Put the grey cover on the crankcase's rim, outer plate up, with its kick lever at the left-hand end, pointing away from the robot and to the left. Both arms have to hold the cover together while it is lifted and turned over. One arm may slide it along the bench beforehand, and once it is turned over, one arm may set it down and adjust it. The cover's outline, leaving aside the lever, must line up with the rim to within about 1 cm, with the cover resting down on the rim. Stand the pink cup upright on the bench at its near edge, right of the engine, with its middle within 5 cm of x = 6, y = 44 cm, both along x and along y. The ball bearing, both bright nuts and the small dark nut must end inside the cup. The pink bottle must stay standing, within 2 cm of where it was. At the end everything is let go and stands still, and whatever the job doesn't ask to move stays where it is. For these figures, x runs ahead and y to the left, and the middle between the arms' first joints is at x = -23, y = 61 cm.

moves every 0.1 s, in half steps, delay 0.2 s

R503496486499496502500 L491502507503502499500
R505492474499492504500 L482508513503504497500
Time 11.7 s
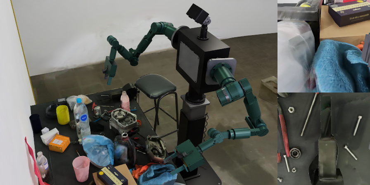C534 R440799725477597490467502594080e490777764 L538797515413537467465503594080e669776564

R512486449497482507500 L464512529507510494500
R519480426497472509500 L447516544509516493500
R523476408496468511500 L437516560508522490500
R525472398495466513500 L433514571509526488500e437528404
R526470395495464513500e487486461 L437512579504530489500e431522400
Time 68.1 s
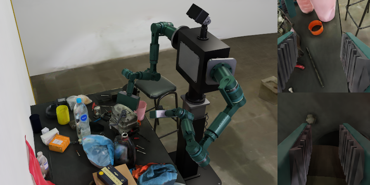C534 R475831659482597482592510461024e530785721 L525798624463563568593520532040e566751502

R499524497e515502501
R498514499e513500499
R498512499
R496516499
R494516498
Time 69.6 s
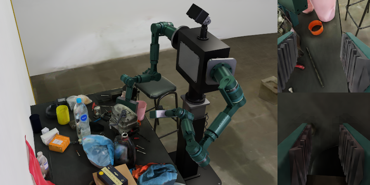C534 R472842658483597482592509462024e530786722 L525798624463563568593520532040e566751502

R494502500
R494502500
R494502500
R496500500
R496500499
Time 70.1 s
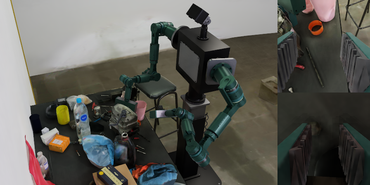C534 R471842658483597482592509462024e529785721 L525798624463563568593520532040e566751502

R496502499
R496500500
R494500500
R494500500
R494500500
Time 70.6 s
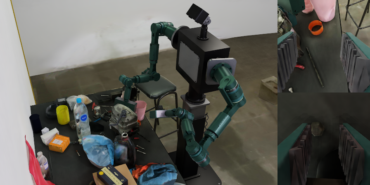C534 R470843658483597482592509462024e529785721 L525798624463563568593520532040e566751502

R494500498
R496500499
R498500499
hold
hold
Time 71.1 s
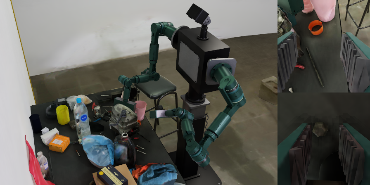C534 R469843658483597482592509462024e528785721 L525798624463563568593520532040e566751502

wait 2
R497500497499500502500
R493502495497500501500
R493506495
R494506493496500500500
R496508494
R497510497
R496506499
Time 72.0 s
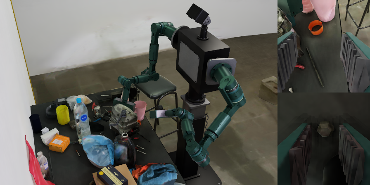C534 R467844657482596480592509461024e527785722 L525798624463563568593520532040e566751502

R497506497
R498506495
R498504495
R496504494
R498504495
R498504495
R496504494
R495504496
R496504494
R498504495
R498506495
R497504497
R496504494
R496504494
R496504494499500502495
R498504495499500502495
R498504495500500500490
R500502496500498500490
R500500500500498500491
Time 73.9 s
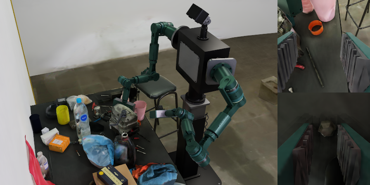C534 R467845657481596480591509460020e527785722 L525798624463563568593520532040e566751502

R500500500500500500493
R500500500500500500494
R498492493500498500495
R501490498500500500495
R503488499500500500495
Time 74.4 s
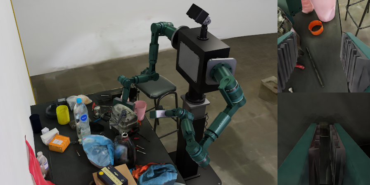C534 R467844658482596481591509460009e527785722 L525798624463563568593520532040e566751502

R501490498
hold
hold
hold
R499498497500500500528
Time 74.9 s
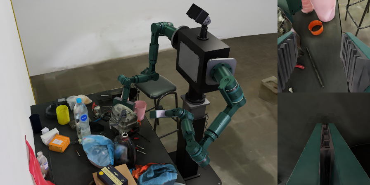C534 R467843658482597482591509460000e527785722 L525798624463563568593520532040e566751502

R501498498500500500528
R498498499500500500521
R498500499500500500509
hold
hold
hold
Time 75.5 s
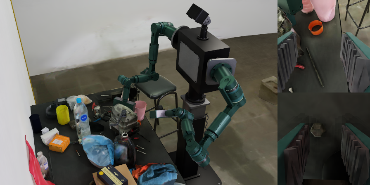C534 R468843658483597482592509461028e527785722 L525798624463563568593520532040e566751502

hold
R501500498497500501540
R503500497494500500540
R508502496493500497540
R512502496493500497532
R516502491491498497521
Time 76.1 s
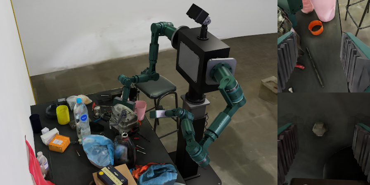C534 R468843658483596480592508461054e527786723 L525798624463563568593520532040e566751502

R500500500500500500510
R500500500500500500500
R500494489494498500500
R494498500
hold
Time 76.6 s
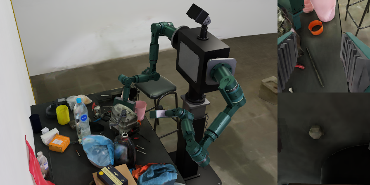C534 R469843658484596477592506461080e528786724 L525798624463563568593520532040e566751502

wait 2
R501500496
R504500495498500499500
R509498493496500499500
R514498490494500498500
R517500489493500495500
R517502489492502493500
R515500488491502495500
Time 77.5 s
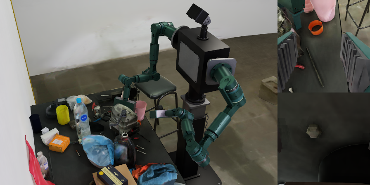C534 R470843658484596475593506463080e529787725 L525798624463563568593520532040e566751502

R512500490493502495500
R500500500500500500500
R500500500500500500500
R500494489494500498500
R494500500
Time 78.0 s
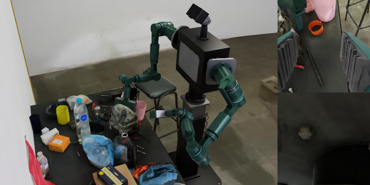C534 R471843658486595473593503463080e530787725 L525798624463563568593520532040e566751502

hold
hold
hold
R505498498
R507500498
R510502497499502497500
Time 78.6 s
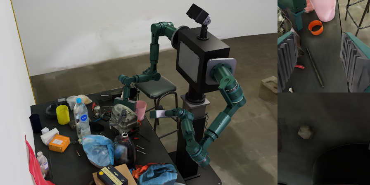C534 R471843657487595472593502464080e530787725 L525798624463563568593520532040e566751502

R513504494
R515504495500502496500
R515506493
R510504495
R505502498e490500505
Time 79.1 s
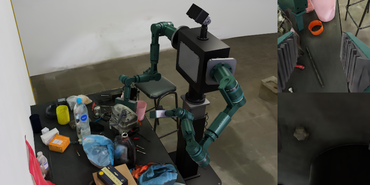C534 R473844657488595472593501463080e531787725 L525798624463563568593520532040e566751502

R503500497e488500504
hold
hold
hold
R502504494501502496500
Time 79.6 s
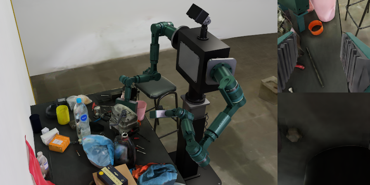C534 R474844657488595472593501463080e530787726 L525798624463563568593520532040e566751502

R503508493503504497500
R505504493
R503500497503506499500
R505500498503506497495
R508500496501506496495
R505500498501506498491
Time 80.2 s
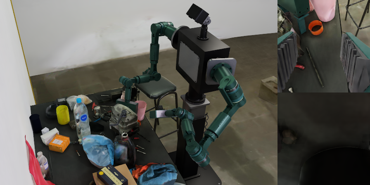C534 R475845656490596475593500462079e530787724 L525798624463563568593520532040e566751502

R504500500503506499492
R504500500503506497490
R503502503503504497492
R501502503505504498490
R503502503505504498492
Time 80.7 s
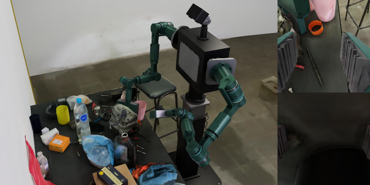C534 R477845655491597477592499460068e530786722 L525798624463563568593520532040e566751502

R503500503505504498490
R503500503505504498492
R502502505505502498490
R502502505506502496492
R504502506508502496490e503492482
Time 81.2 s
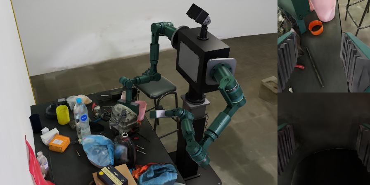C534 R478845655493598481591498458054e530784719 L525798624463563568593520532040e566751502

R504502506507502498492e504492482
R507500505508500496490
R506502507508500496492
R504502506508500496490
R506502507508498495492
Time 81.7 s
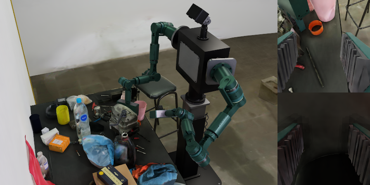C534 R478845657495599488590499457039e529783716 L525798624463563568593520532040e566751502

R506502507508498496491
R506502507508498496493
R505502504
hold
R503502503
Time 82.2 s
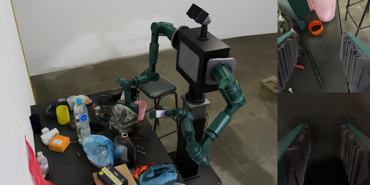C534 R479845658498600494591499458027e527781713 L525798624463563568593520532040e566751502

hold
R498494499500500500495
R495488496497500501495
R492486499497498503490
R488488504496496505490
R482490502495496509491
